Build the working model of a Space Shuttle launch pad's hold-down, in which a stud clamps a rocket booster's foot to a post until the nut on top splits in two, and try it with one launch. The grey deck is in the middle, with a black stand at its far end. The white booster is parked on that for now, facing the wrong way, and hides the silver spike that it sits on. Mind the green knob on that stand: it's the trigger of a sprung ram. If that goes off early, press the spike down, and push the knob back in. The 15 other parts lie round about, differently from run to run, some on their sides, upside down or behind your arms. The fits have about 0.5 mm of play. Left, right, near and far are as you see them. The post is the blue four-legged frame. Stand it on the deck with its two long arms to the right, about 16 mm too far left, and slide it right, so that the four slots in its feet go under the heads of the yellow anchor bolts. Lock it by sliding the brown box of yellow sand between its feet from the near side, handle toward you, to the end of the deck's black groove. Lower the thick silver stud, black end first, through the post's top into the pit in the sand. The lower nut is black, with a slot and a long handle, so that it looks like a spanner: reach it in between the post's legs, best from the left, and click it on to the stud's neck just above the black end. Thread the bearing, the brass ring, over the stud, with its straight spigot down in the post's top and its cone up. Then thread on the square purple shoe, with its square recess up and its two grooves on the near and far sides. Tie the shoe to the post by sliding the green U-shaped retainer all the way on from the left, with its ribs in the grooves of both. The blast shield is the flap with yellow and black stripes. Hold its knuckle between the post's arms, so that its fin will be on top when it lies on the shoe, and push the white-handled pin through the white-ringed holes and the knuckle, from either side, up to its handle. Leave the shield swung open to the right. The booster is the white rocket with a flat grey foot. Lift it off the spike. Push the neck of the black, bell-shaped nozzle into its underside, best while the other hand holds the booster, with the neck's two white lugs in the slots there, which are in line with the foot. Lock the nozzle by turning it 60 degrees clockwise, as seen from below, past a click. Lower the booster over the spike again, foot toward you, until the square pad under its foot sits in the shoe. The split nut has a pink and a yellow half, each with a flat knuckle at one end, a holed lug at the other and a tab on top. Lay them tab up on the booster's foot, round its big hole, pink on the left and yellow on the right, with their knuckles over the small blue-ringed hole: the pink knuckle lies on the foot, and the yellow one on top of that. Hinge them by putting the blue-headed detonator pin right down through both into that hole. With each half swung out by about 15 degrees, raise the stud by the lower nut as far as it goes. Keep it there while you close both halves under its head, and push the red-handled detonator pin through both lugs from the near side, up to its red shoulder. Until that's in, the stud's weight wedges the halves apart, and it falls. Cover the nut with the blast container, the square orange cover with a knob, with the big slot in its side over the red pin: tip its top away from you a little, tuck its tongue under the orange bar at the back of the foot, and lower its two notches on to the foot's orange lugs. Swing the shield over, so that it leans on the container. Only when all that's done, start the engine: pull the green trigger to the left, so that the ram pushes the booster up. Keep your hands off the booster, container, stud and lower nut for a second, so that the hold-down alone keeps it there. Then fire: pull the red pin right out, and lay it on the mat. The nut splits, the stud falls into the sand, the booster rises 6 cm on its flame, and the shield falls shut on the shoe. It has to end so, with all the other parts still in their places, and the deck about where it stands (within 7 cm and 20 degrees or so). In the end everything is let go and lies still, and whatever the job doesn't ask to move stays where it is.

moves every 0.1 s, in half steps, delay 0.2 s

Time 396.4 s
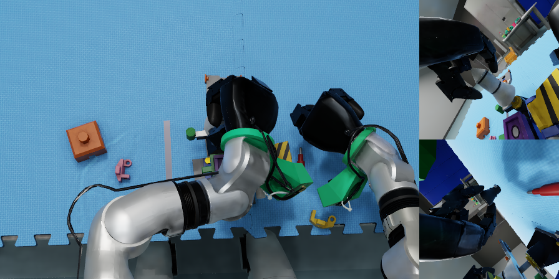C573 R549740337518577562404500527035e567695268 L505712327446579531447497415056e474680278

L499498510506502500505
L501494508506502500505
L504490506506500498505
L506490504506502498505
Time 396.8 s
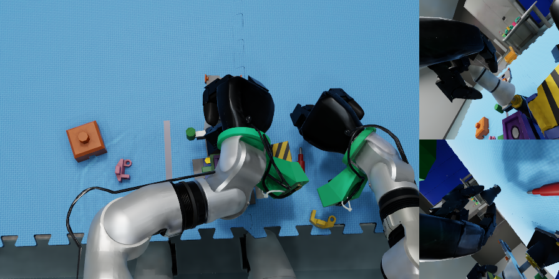C573 R549740337518577562404500527035e567695268 L504714328446579530447497415056e474681277

L506490504506500498505
L504488506508500501505
L506488506508500501505
L506488506508502501505
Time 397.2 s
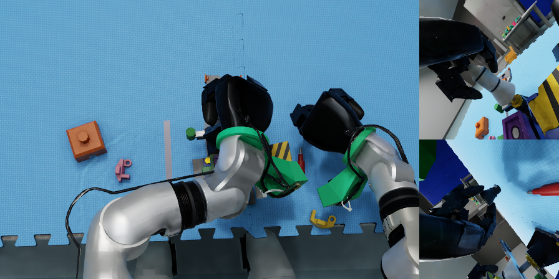C573 R549740337518577562404500527035e567695268 L504714328446579530447497415056e474681277

L506488506506502500505
L506488504506502500505
L504488504506500500505
L504488506508500501505
L504488506508500501505
L506486506508500501505
L505486508508502501505
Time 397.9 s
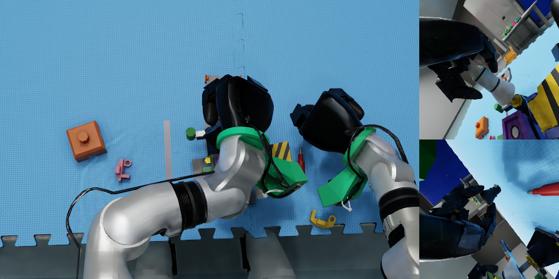C573 R549740337518577562404500527035e567695268 L504714328446579530447496415056e474681277

L505484508510502501505
L505484508510502499505
L505484508508502501505
L505484508508502501505
L506486506508502501505
L508486507508502501505
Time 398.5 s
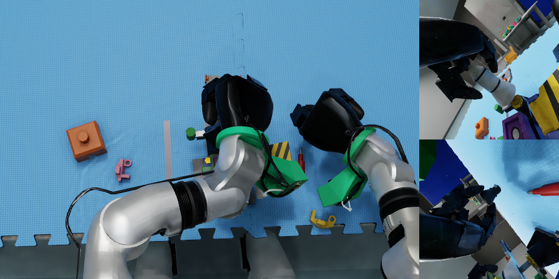C573 R549740337518577562404500527035e567695268 L504714328446579530447497415056e474681277

L506486506508500501505
L506486506508500501505
L506486506508502501505
L506486506508502501505
L506484506508502501505
L506484506508500501505
L506486506508502501505
L506486506508502499505
L508484507508502499505
L508484507508502501505
L506486506508502501460
L508486507508502501460
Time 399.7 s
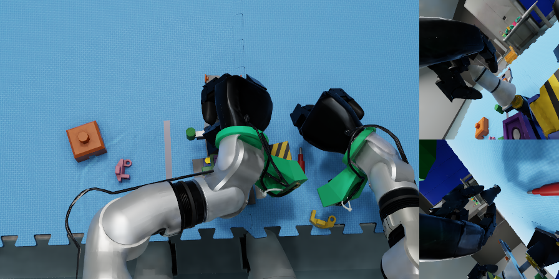C573 R549740337518577562404500527035e567695268 L504714328446579530447497415056e474681277

L508486507508502501460
L506486506508500501468
L508486505508502501468
L508486505508502501468
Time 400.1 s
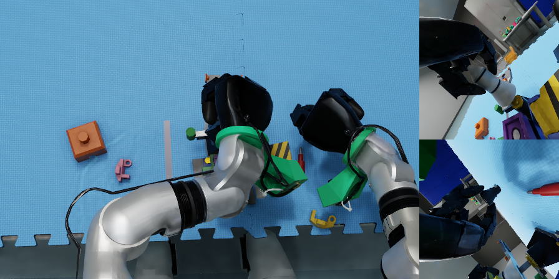C573 R549740337518577562404500527035e567695268 L504714328447579531447497415037e474681277

L508486505508502501490
L506486506508502501490
L506486506508502501490
L506488506508502501490
L506488506506500500490
L506488504506500500490
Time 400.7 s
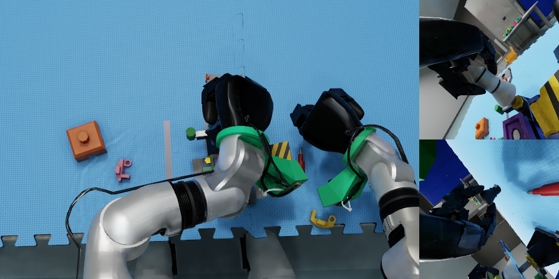C573 R549740337518577562404500527035e567695268 L504714328446579531447497415037e474681277

L506488504506502500490
L506488504506502500490
L506488506508502501490
L504488506508502501490
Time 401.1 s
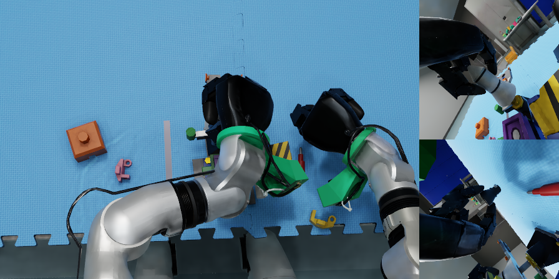C573 R549740337518577562404500527035e567695268 L504714328446578530448497415037e474681277

L506488506508502501490
L506488504506502500490
L506488504506502500490
L506486504506516500490
L506484506508532501490
L510484505508544499490
L510484503506544498490
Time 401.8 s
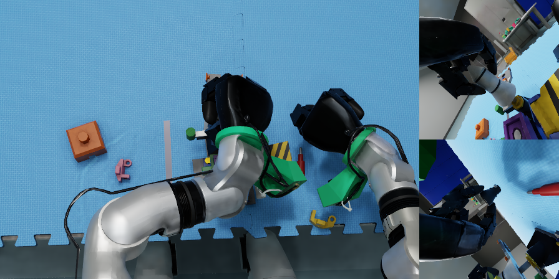C573 R549740337518577562404500527035e567695268 L504714328447578533444497417037e472681277

L512486503504546498490
L506486504506542498490
L506486504506542498490
L510486503504544498490
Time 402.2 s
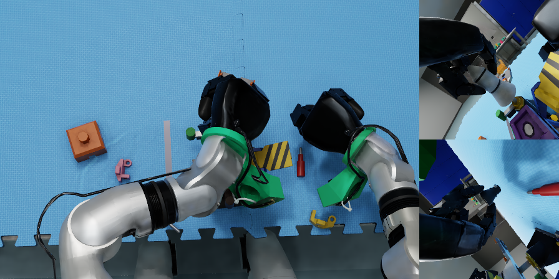C573 R549740337518577562404500527035e567695268 L504714329458578546424498435037e464680276

L506486504504544498490
L506486504504544498490
L508488505504544498490
L508486505502544498490
